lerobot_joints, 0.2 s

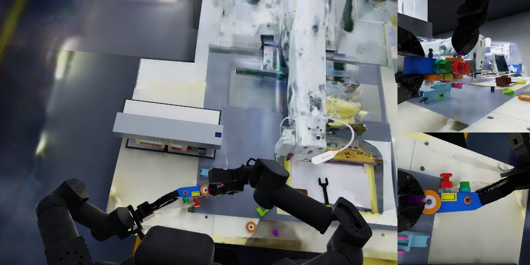R joints -54 -55 79 -118 -19 36 47, 342 -85 149, -8 49 -87, 98 17 1, 13. L joints -60 36 -146 -93 -14 28 72, 312 60 104, 57 -82 0, 0 0 -100, 26. Camera 62 -41 1441, 37 2 -93, 9 -100 1
{"right_j1.pos": -54.3, "right_j2.pos": -55.5, "right_j3.pos": 78.7, "right_j4.pos": -118.0, "right_j5.pos": -19.1, "right_j6.pos": 36.3, "right_j7.pos": 47.5, "right_grip.pos": 12, "left_j1.pos": -60.4, "left_j2.pos": 36.3, "left_j3.pos": -145.6, "left_j4.pos": -92.8, "left_j5.pos": -14.3, "left_j6.pos": 27.6, "left_j7.pos": 71.6, "left_grip.pos": 25}

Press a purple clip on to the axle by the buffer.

{"right_j1.pos": -53.9, "right_j2.pos": -55.6, "right_j3.pos": 78.7, "right_j4.pos": -116.6, "right_j5.pos": -19.1, "right_j6.pos": 33.7, "right_j7.pos": 47.8, "right_grip.pos": 0, "left_j1.pos": -60.4, "left_j2.pos": 36.3, "left_j3.pos": -145.6, "left_j4.pos": -92.8, "left_j5.pos": -14.3, "left_j6.pos": 27.6, "left_j7.pos": 71.6, "left_grip.pos": 0}
